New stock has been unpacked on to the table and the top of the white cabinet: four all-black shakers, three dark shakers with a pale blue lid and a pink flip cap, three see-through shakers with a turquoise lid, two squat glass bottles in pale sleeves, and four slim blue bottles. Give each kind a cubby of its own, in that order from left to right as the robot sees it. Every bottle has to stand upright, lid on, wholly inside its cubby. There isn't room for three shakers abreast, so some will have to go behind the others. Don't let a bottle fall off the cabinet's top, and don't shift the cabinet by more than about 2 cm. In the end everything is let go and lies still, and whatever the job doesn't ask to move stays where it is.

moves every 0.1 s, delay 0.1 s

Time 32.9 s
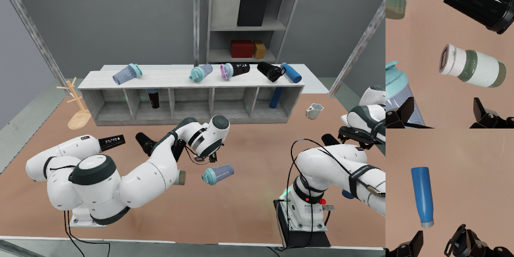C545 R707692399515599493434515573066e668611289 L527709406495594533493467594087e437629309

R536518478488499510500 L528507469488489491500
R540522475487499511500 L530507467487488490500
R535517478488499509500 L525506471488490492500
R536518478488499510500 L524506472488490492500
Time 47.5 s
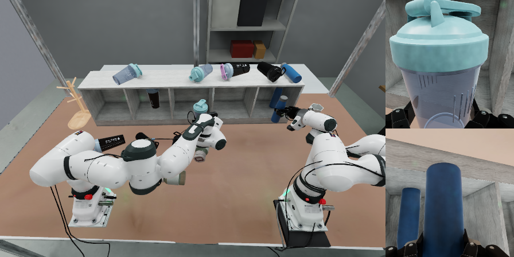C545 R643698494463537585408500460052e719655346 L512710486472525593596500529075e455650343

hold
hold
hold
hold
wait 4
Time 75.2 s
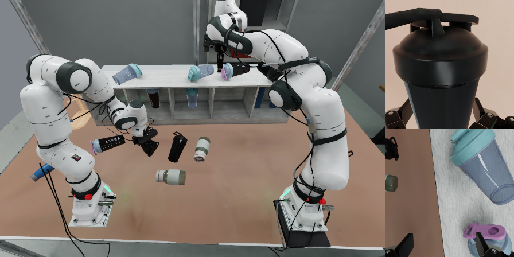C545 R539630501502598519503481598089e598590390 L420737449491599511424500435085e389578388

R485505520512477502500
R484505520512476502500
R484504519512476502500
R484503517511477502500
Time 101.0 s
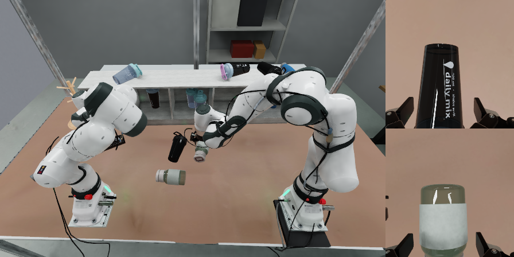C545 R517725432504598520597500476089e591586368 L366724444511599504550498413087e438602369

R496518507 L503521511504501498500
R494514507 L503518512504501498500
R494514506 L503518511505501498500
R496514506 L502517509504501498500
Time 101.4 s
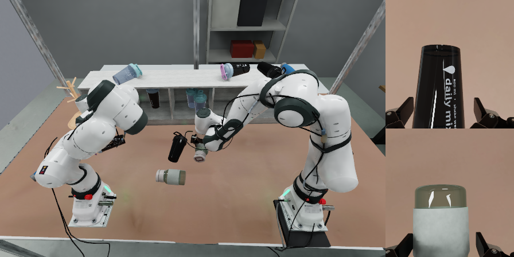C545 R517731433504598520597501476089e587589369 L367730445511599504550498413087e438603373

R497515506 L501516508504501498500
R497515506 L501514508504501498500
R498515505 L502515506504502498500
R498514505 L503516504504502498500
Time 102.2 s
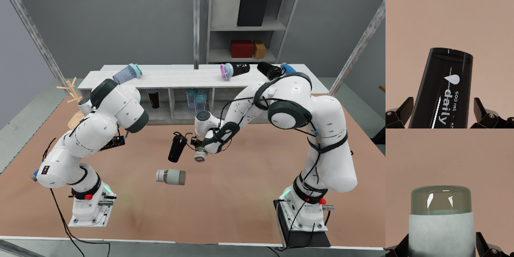C545 R517736434504598520597501476089e584592371 L368735447511599505549499413087e438605377

R497503503 L499506503503501498500
R497503502 L499505504504501498500
R497503502 L500504504503501499500
R498502502 L500502503
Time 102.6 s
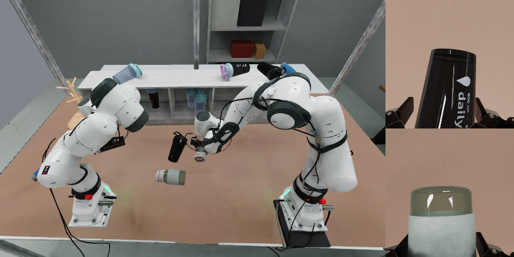C545 R517737435504598520597501476089e583593371 L368737447512599506549499413087e437605378

R498500501
hold
hold
R500498499
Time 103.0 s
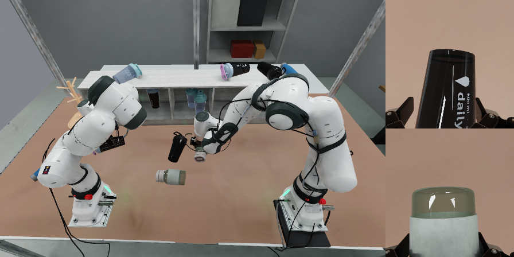C545 R516738435505598520597500476089e583594371 L368737448513599508549500413087e435603379

R500498499
hold
hold
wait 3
R501499499501500500460 L499500499500500500460
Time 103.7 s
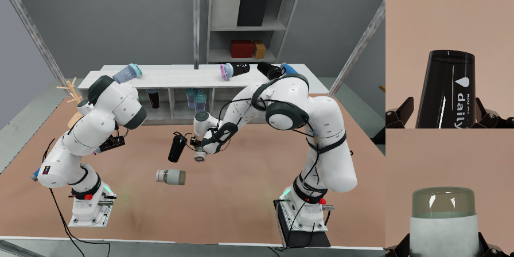C545 R516738435505598520597500476089e583594371 L368737448513599508549500413087e435603379

R501499499501500500460 L499500499500500500460
R501499499501500500460 L499500499500500500460
R500499499501500500460 L499500499500500500460
R501499500501500500460 L499500499500500500460
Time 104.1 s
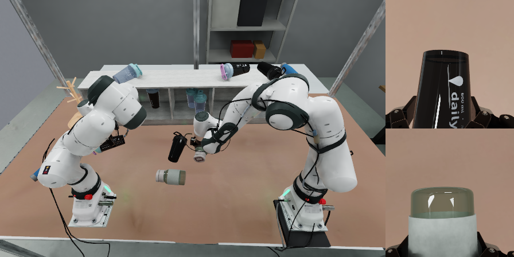C545 R516738435505598520597500476086e583594371 L368737448513599508548500413077e435603379

R501499500501500500460 L499500499500500500460
hold
R501499501
R502499502
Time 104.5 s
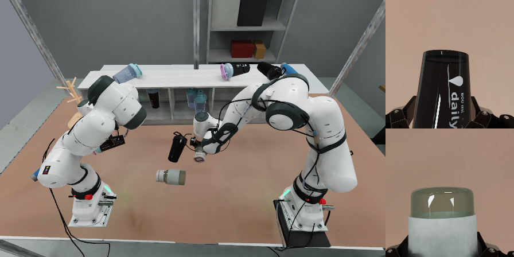C545 R516738434505598520597500477086e582594371 L368737448513599508548500413077e435603379

R502499502
R502489502 L499494499
R501478501 L499487499
R501465500500499499490 L499476499
R501454499499497497490 L500468497
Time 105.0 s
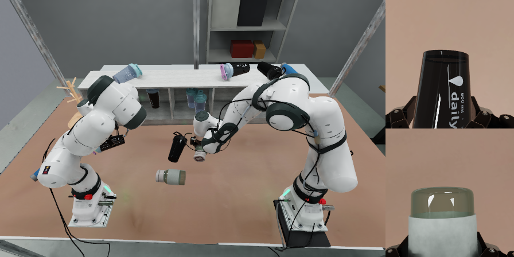C545 R516736436505598521597500477086e583593370 L368736449513599509549501413077e435602379

R505455499498492491490 L502467493499502503490
R507461501497486487490 L503471490499503505490
R510470505496481483490 L506479490499505509490
R511478509496479482490 L506485491500507513490
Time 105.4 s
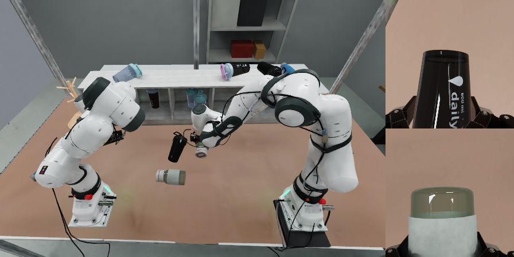C545 R518725435512597520598491484086e588588369 L368727450512599512545505411077e436600372

R513484512496479481490 L505488494501508517490
R515487515496478481490 L503488497502509519490
R517489518496478481490 L504486500503509520490
R518491520496478481490 L504486502504509521490
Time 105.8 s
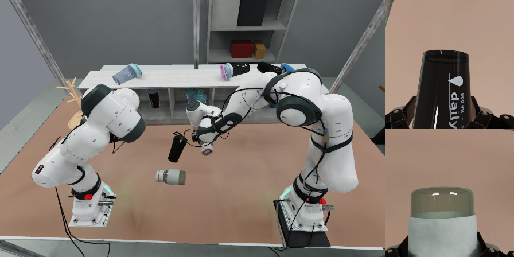C545 R524720436526595520596473505086e589588369 L373725450504599514534512407077e439602360

R519493522496478481490 L506486504504509521490
R519494522496478480490 L506486505504509521490
R519495522495478480490 L507486506505509521490
R519495522495479480490 L507485508505510521490
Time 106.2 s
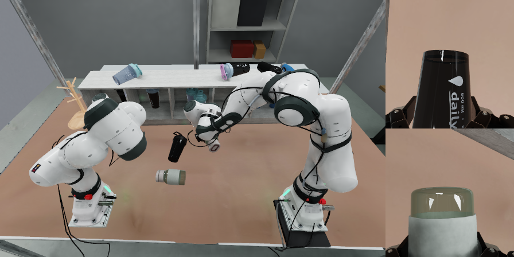C545 R532718441539589523586456526086e588589370 L378723452491598519519521404077e442608348

R519495523495479480490 L508484509505510521490
R520495523495479480490 L509483511505510521490
R520495523494479480490 L511483513506509521490
R520494523494479479490 L512483516506509521490
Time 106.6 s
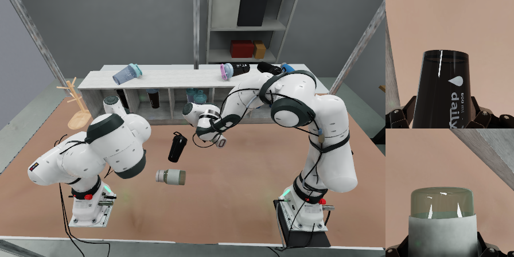C545 R539717446550582529569443544086e586591371 L384721454479594526503527404077e444615337

R520493523494479479490 L513483517506510520490
R519493524494479479490 L513483518507510520490
R519493523494479479490 L513482518507510520490
R519493524494479479490 L513482518507510520490
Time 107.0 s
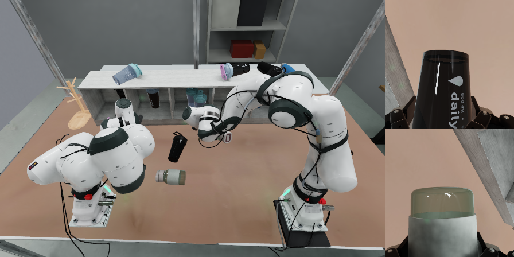C545 R546715451558573536546434560086e585592371 L390719458469589533486530406077e445622329

R520493523494479479490 L513482518508510520490
R521493522494480479490 L513482518508510520490
R522493521493480478490 L513482518508510521490
R522493520493480478490e501502507 L513482518509510521490
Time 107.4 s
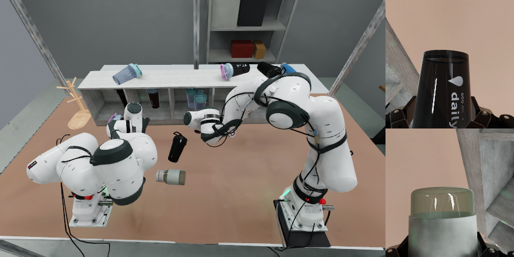C545 R551713457563563545519431570086e583593372 L396717461461582542470531410077e446630323

R522493520493480478490e501501507 L514482519509510520490
R522493519493480478490 L514481519509510520490e498538482
R522493518493481478490 L514481519510510520490e498535484
R521493518493481478490 L514481518510510519490
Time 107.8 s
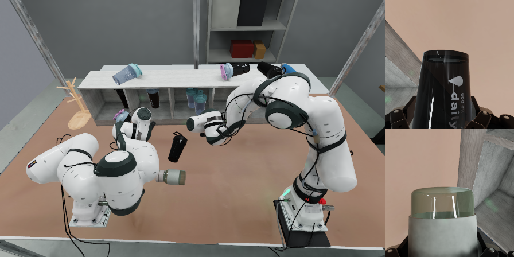C545 R557711463564553555490434574086e583593372 L402715466455573551453529417077e445638319

R520493518494481478490 L515482517509510518490
R520492519494481478490 L515482517509511518490
R521492520494481478490 L515481517510511519490
R520492520493480478490 L515480518510511519490e497529490
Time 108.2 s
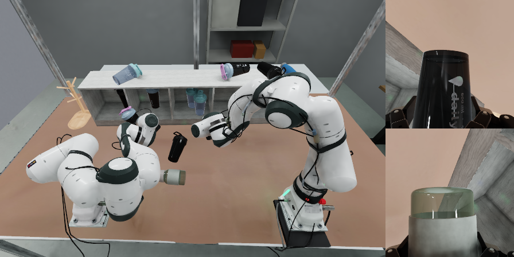C545 R563710469563542566463442573086e583593373 L409713469453564561439526425077e445643316

R519493520493480478490 L514480518511512519490e497526492
R518493520493480478490 L515481518511511518490
R518493519493481479490 L514483517510511517490
R517493519493481479490 L513483517510512517490e498526496
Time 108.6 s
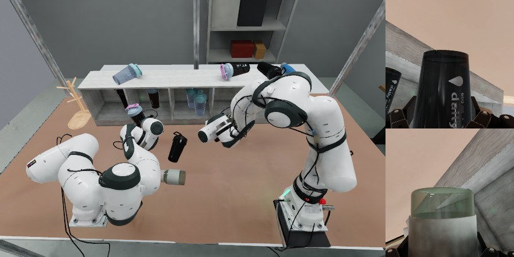C545 R568709476557532576438456565086e584593373 L415711474453552571426520436077e444648315

R516493519493481479490 L511482518510512518490e499526498
R516493518493481479490 L509483517510512517490
R512493511494486485490 L504486514508508512490
R511494510495488486490 L500487514508507511490
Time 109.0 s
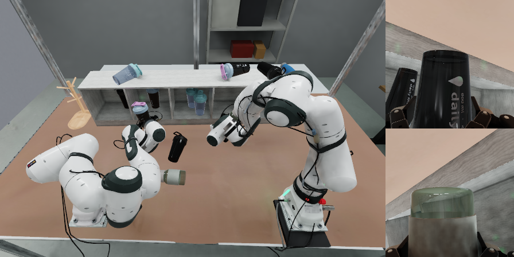C545 R572708482547525584420473553086e584593374 L420709477456542580416512447077e444652315

R508493509495488486490 L498487514508507511490
R507493510495488486490 L497488515508507512490
R506494507496491489490 L496489513507505510490e502514506
R506494506496493491490 L494489512506505510490e503511507
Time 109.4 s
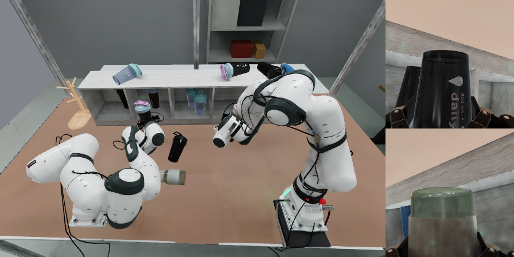C545 R574708486540522589411485544086e585592375 L422708479460535585411508455077e445656315

R505494506497492491490e513491506 L494489511506505508490
R504494508497492490490 L491489510505505507490
R506494509496492490490 L490490508505505508490
R506494508496493490490 L489490507505505508490
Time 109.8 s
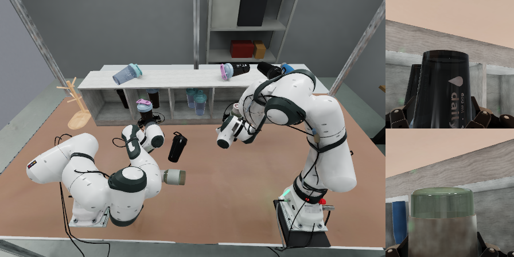C545 R575707488535520592407492537086e586592375 L423707482463531588408504460077e446657318

R505494505497495493490 L490490505505503507490
R504494502497497495490 L490490504504502506490
R503494500497498497490 L491490503504501505490
R502494500498499497490 L491490503503501504490
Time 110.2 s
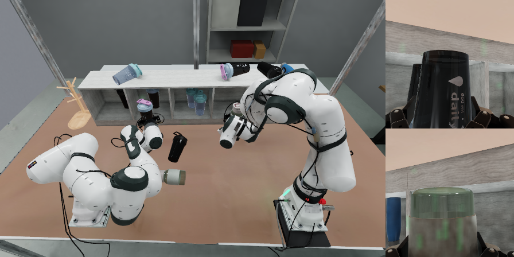C545 R576708489532519593406498533086e586592376 L423708483465528589407502463077e446658319

R503494500498499498490 L491490503503500504490
R503494501498499498490 L491491502503500503490
R503494501 L494492502503499501490
R503496500 L498494501
